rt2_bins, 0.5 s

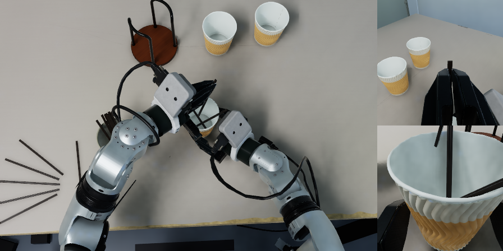R 379 -44 39, 60 76 -26, 79 -62 0, 62. L 390 -50 195, 63 -75 -20, -77 -64 -1, 3. Camera 65 -18 939, 32 0 -95, 1 -100 0

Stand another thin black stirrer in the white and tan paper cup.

0 128 128 128 128 128 128 70 127 134 96 127 135 137 255
